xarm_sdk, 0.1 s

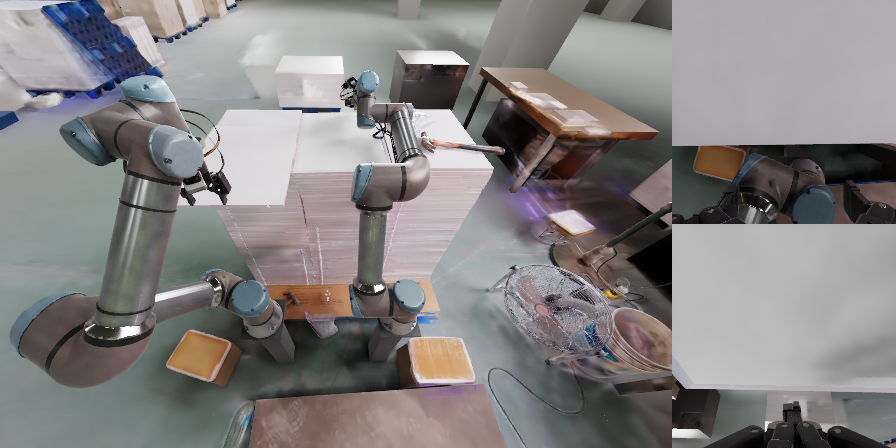R 875 -132 71, 79 6 -62, -8 100 0, 1. L 159 350 90, 1 0 -100, 0 -100 0, 88. Camera -340 -4 567, 66 -2 -75, -2 -100 1
right.set_servo_cartesian([874.5, -132.3, 70.6, -179.9, 52.0, -175.3])
right.set_gripper_position(6)
left.set_servo_cartesian([159.2, 349.6, 90.1, -179.8, -0.3, -0.2])
left.set_gripper_position(850)

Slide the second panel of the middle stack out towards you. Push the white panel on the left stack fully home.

right.set_servo_cartesian([896.4, -133.1, 63.5, -180.0, 51.9, -175.3])
right.set_gripper_position(4)
left.set_servo_cartesian([159.1, 349.6, 90.0, -179.8, -0.3, -0.2])
